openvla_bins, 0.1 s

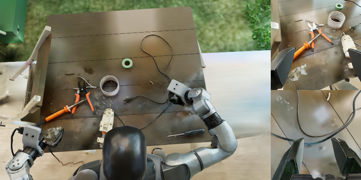R 166 25 940, -45 0 89, 50 -83 25, 43. L -301 135 766, 28 -58 77, 95 28 -13, 82. Camera 976, -1 -31 -95

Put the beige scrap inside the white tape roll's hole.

120 121 132 126 132 135 137 128 128 128 128 128 128 255
